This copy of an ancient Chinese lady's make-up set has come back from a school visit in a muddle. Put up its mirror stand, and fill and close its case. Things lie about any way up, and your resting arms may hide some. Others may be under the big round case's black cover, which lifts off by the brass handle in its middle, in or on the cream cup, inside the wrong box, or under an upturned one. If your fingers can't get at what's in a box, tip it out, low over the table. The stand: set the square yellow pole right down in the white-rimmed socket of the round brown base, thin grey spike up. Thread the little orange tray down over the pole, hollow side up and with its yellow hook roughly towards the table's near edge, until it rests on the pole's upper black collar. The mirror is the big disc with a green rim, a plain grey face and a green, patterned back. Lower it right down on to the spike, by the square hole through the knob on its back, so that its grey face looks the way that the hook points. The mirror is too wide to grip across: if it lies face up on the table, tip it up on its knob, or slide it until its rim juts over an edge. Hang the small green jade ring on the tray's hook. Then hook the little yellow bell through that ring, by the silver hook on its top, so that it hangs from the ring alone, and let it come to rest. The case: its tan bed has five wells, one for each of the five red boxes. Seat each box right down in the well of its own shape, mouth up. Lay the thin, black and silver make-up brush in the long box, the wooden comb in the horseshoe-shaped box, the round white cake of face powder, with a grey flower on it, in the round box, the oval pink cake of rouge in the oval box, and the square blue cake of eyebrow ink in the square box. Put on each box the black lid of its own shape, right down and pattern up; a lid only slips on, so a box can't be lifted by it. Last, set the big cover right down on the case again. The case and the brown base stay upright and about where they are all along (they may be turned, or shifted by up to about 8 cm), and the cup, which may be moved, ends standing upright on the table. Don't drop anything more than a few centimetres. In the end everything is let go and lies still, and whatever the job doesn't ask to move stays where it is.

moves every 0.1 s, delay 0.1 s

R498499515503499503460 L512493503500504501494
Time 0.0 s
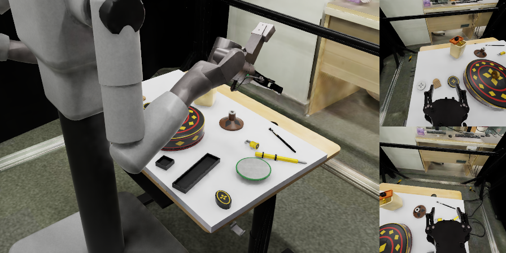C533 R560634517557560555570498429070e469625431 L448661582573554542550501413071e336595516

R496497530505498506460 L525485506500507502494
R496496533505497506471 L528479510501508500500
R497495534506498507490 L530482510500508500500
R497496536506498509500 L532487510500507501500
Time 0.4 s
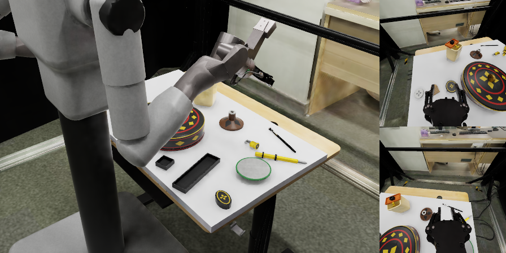C533 R558634528550562561572510431029e471625440 L458657584575558533540501408065e339601523

R497494539506498509500 L536485511501507500500
R499495526504499505500 L524490507501505500500
R499496523503501507500 L524493508501505500500
R499498526502502511500e542491496 L530496507500507502500
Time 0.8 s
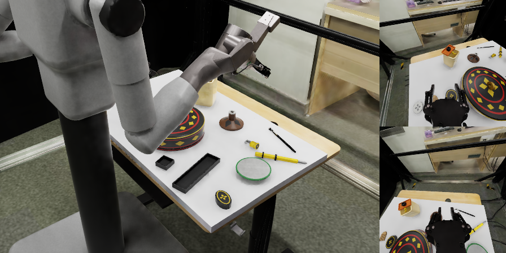C533 R557632540542562566571523433029e477625449 L469653587577558527532502405065e346609534

R501497530501501512500e544489506 L536492511500508501500
R505498519498504512500e540488510 L537493511500509501500
R509498507496506511500 L537497512501509501500
R510497501496507509500 L535498512501508501500
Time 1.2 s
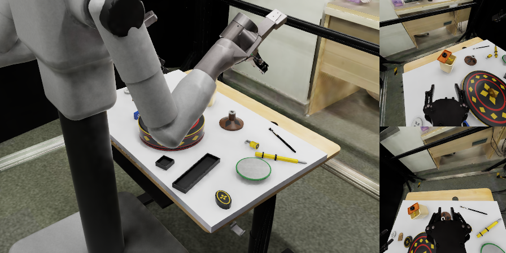C533 R558633547534570562561534429029e489621452 L483651590578560517520502402065e357616547

R509497499496508511500 L534500511500509502500
R508498497495509513500e516490521 L536500511500510502500
R508497497496506508500e515491511 L525499509500507501500
R510496493495507507500 L522500508500507502500
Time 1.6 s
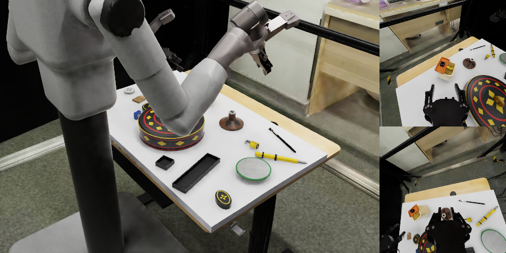C533 R560632546529579554548537420029e499615454 L496651594578562508508502400065e368619561

R512499485492510511500 L525503507500510503500
R519504473489512510500 L526501510500512503500
R526509461486513507500e553442464 L523500510500512502500
R516515469489512508500e532458479 L518500509501510502500
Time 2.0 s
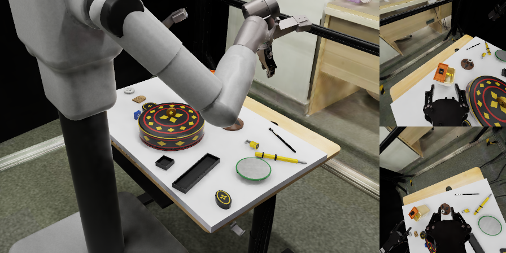C533 R563635538520589541527535410029e518601443 L505653595576565494491500400065e377616572

R517519469490511506500 L515502507501509502500
R510517477493508505500 L511501505500507502500
R508520480494508505500 L508501505500507502500
R507524478494508506500 L508501504500508502500
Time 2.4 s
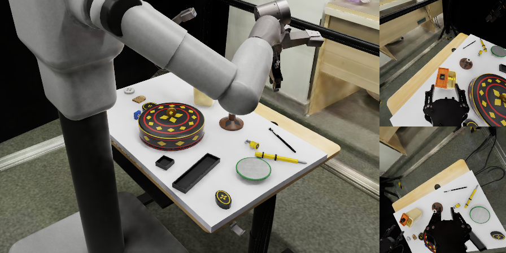C533 R567642528517594528512526404029e525592438 L510653596573567484479499402065e384613580

R506528476494508506500 L507501506501507502500
R506528477494508505500 L507500505501507502500
R503531477494508506500 L506501504500508502500
R503531477494508506500 L506501504500508502500
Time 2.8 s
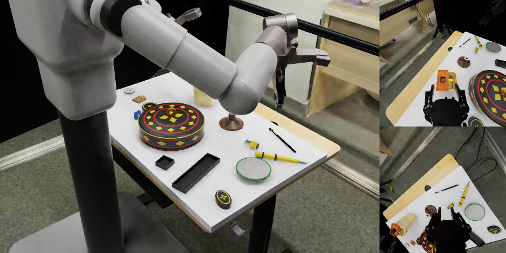C533 R569653519512598519499519402029e525591437 L513654597568569476468498405065e389610585

R502531478494508506500 L503500504500504501500
R501531479494508506500 L502499503
R501522485496505504500
R501520487497504504500
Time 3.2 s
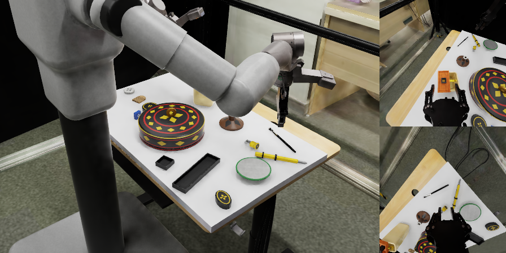C533 R571664511506599510488511401029e524593438 L513654598567569474465498406065e392608587

R501523485497505504500
R500524484496506504500
R500520486496505504500
R500512492498503503500
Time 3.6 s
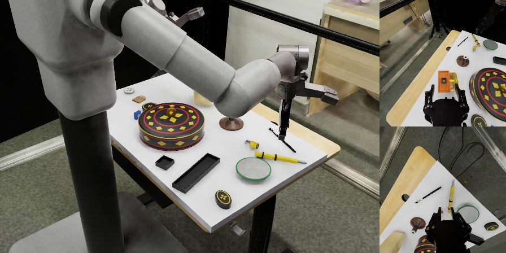C533 R571673505502600506480506402029e523594439 L513654598567569473465498406065e392608587

R500510494498502502500
R500510494498502502500
R501508495
R501506496499502501500
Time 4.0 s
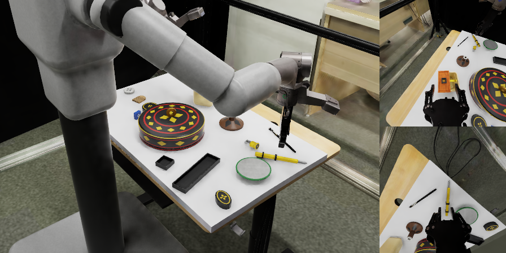C533 R571676503499600503477503403029e523595440 L513654598567569473465498406065e392608587

R501506496
R501506496499502501500
R500505497
R500505498
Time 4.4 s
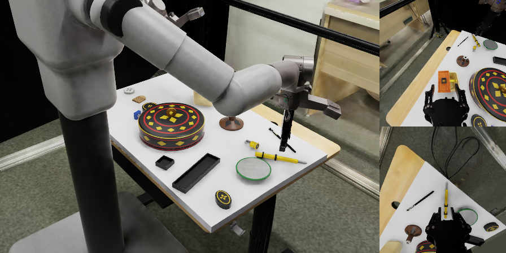C533 R572678501498600502475501403029e523595441 L513654598567569473465498406065e392608587

R500505497499501501500
R500506496
R500503499
Re497504503
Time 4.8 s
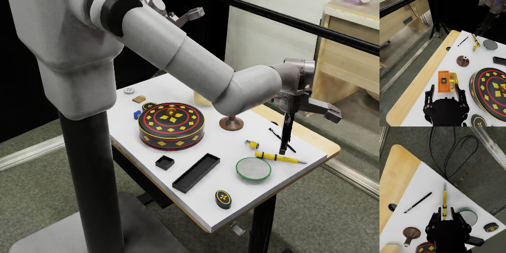C533 R572680500497600501474500403029e523596442 L513654598567569473465498406065e392608587

Re497504503
R498501501
R498502499
hold
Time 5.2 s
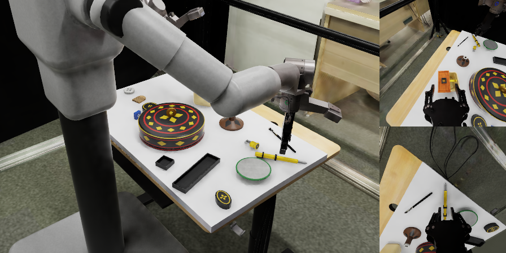C533 R572680500497600501474500403029e522596442 L513654598567569473465498406065e392608587

hold
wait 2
R501508500
R501514500
R500515499
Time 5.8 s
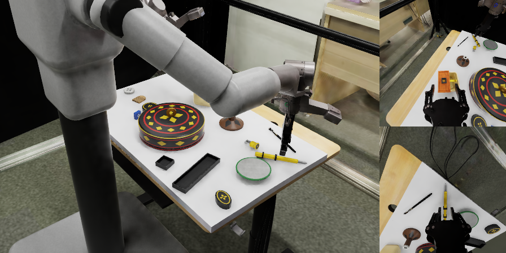C533 R573683500498600501474501403029e522597443 L513654598567569473465498406065e392608587

R500513500
R500511500
R500508500
R501507500
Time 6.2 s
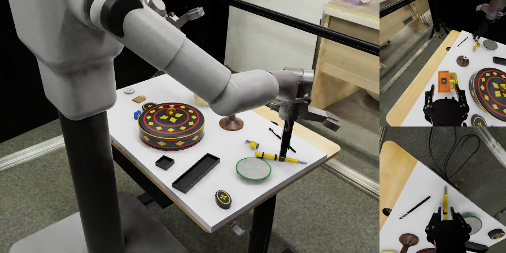C533 R572687500497600501474500403029e521598445 L513654598567569473465498406065e392608587

R501507500
R501506501500499501500
R501504501500499501484
R501502501500500500484
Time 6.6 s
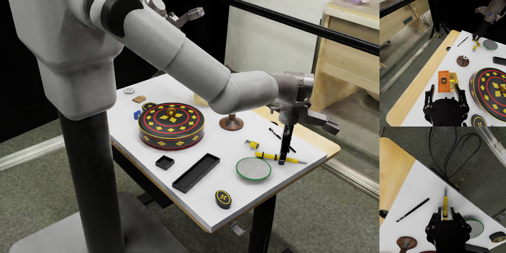C533 R573690500496600501475500403024e521598447 L513654598567569473465498406065e392608587

R500501500500500500477e497504502
R500501500500500500485e497504502
R498501501500500500491
R499501500500500500491
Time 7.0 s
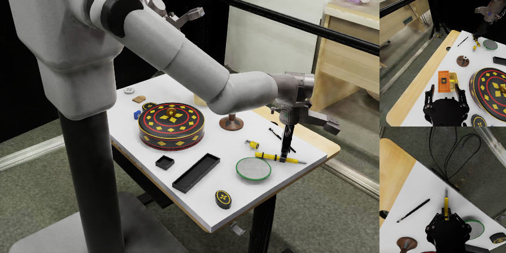C533 R573690500497600501475500403010e520599447 L513654598567569473465498406065e392608587

R499501500500500500491
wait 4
R498487501
R497472502500499499491
R498464508503495491491
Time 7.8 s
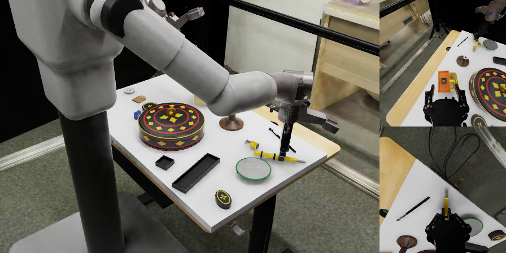C533 R572685500497600500475500403010e520599443 L513654598567569473465498406065e392608587

R495465512506492485491
R490467512506490484491
R490466512505490484491
R490466514505490484491
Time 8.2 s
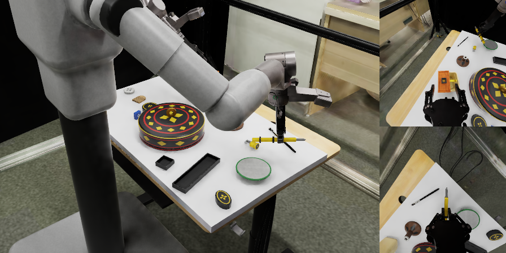C533 R570671505519598509488512401010e519598431 L513654598567569473465498406065e392608587

R490466515506490484491
R488468515506490484491e502487478
R487469516505490484491e503486482
R486472520505490483491
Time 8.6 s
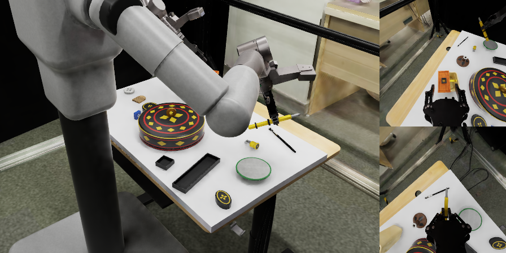C533 R566658512540589521506520402010e518595423 L513654598567569473465498406065e392608587

R484475525506490483491
R478488527505490485491
R477495529505490485491
R483500519503494492491
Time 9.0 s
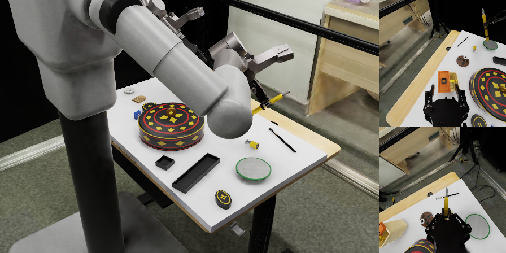C533 R560650523558574534525524406010e517596421 L513654598567569473465498406065e392608587

R482502519503494492491
R484499526504493486491
R481503520503494493491
R483504519503494492491
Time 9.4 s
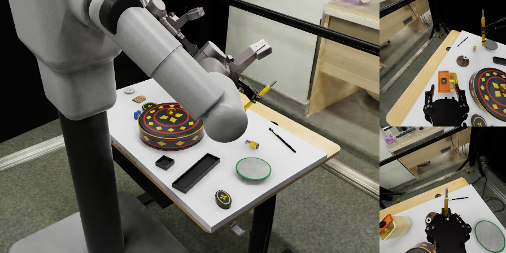C533 R553651531563565542535525410010e515600424 L513654598567569473465498406065e392608587

R484500525505492486491
R483505518502494493491
R487505515502495492491
R488501521505493485491
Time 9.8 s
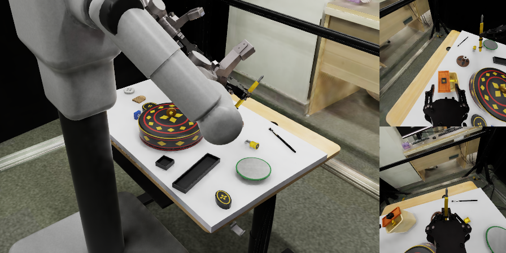C533 R549649539569550552547523415010e512604427 L513654598567569473465498406065e392608587

R482506522504491485491e486515507
R485507517504491486491e487513505
R492506508503495492491
R494506506502495491491
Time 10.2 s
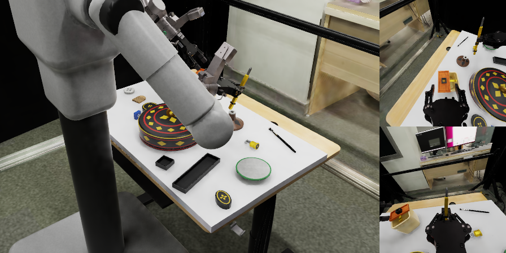C533 R543651546570534562561517422010e509608430 L513654598567569473465498406065e392608587

R494500511503494488491
R494505508502495491491
R495503506503495492491
R497502505503495490491
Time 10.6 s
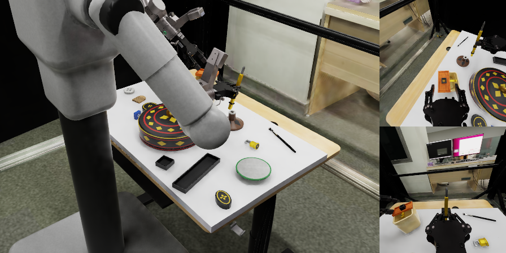C533 R541650550569519570569512429010e508609431 L513654598567569473465498406065e392608587

R496503506502495490491
R498503504501497494491
R498502504502496493491
R497500506504494488491
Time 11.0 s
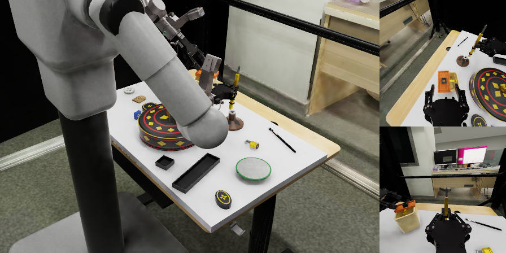C533 R539651552566508575575505434010e507610432 L513654598567569473465498406065e392608587

R498502505503495490491
R500503502501498496491
hold
R501499501
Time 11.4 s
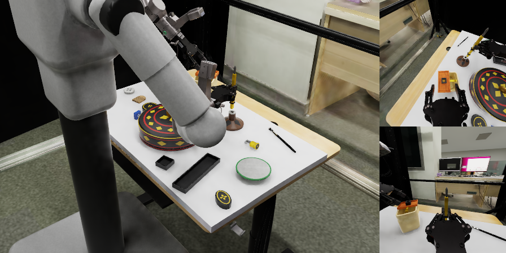C533 R538652553563501578578501437010e506611434 L513654598567569473465498406065e392608587

R501499501
R501498501
R501498501
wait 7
R500506500
R500513500501499500491
R500512499
R500511498
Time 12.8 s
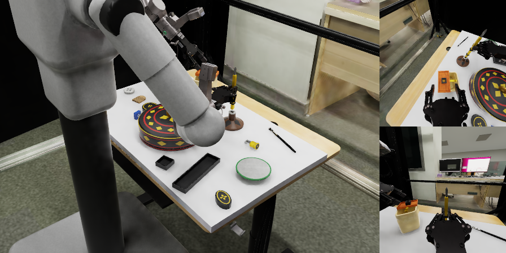C533 R539654553562499578578501438010e505612435 L513654598567569473465498406065e392608587

R499510499
R499508499
R499508499
R500509499
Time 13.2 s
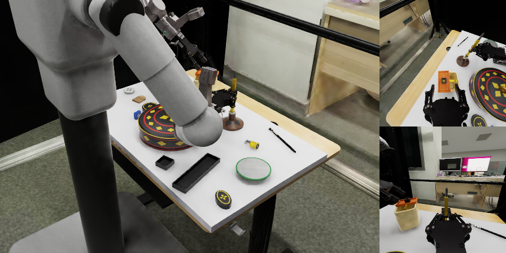C533 R539656553562499578578501438010e504613436 L513654598567569473465498406065e392608587

R500510499
R499510498
R499510498
R499509499
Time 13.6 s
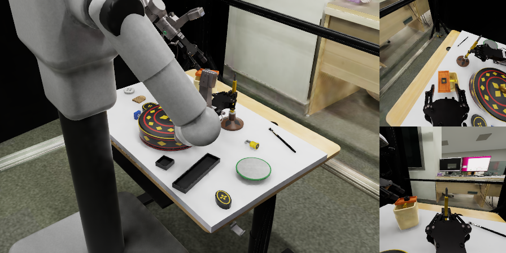C533 R539659553562499578578501438010e504614437 L513654598567569473465498406065e392608587

R499506499
R499504499
R499503498
R499503498
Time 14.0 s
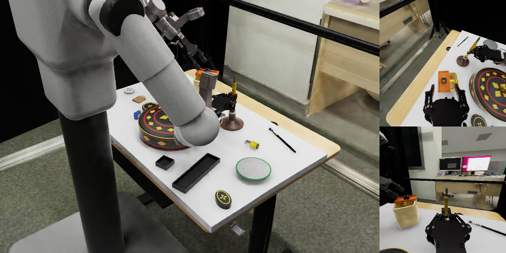C533 R539660553562499578578501438010e503614438 L513654598567569473465498406065e392608587

R499503499
R499503499
R499502498
R499502498
R499502499
R499502499
R499502498
R499502498
R499502499
R499503499500500500514
R499503498500500500513
R500503498499500500510
R500502498
